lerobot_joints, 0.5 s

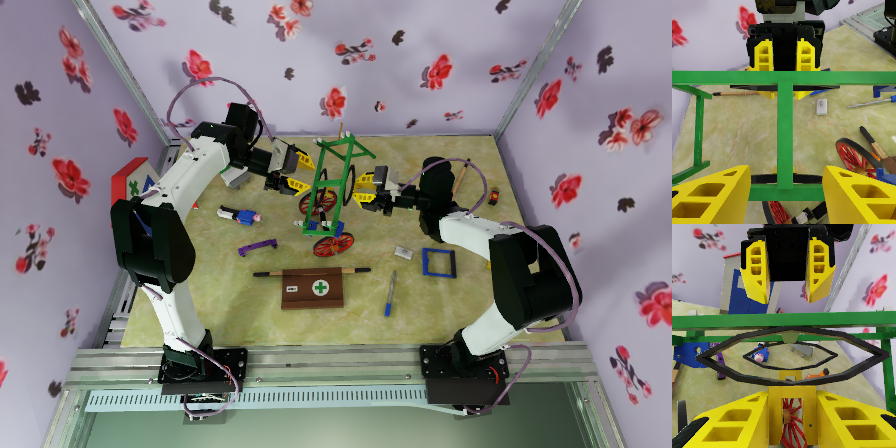R joints 16 94 47 36 -60 -28, 354 -61 218, 25 96 -10, 93 -21 31, 24. L joints -16 111 101 -59 66 88, 370 55 249, -9 -92 -38, -93 22 -31, 41. Camera -106 -5 847, 50 -1 -86, -1 -100 0
{"right_j1.pos": 16.5, "right_j2.pos": 94.3, "right_j3.pos": 47.4, "right_j4.pos": 36.0, "right_j5.pos": -60.2, "right_j6.pos": -27.7, "right_grip.pos": 26, "left_j1.pos": -15.7, "left_j2.pos": 111.4, "left_j3.pos": 100.8, "left_j4.pos": -58.7, "left_j5.pos": 66.0, "left_j6.pos": 87.7, "left_grip.pos": 44}

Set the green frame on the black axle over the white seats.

{"right_j1.pos": 16.5, "right_j2.pos": 94.3, "right_j3.pos": 47.4, "right_j4.pos": 36.0, "right_j5.pos": -60.2, "right_j6.pos": -27.7, "right_grip.pos": 1, "left_j1.pos": -20.0, "left_j2.pos": 110.2, "left_j3.pos": 95.2, "left_j4.pos": -45.8, "left_j5.pos": 64.4, "left_j6.pos": 78.1, "left_grip.pos": 45}
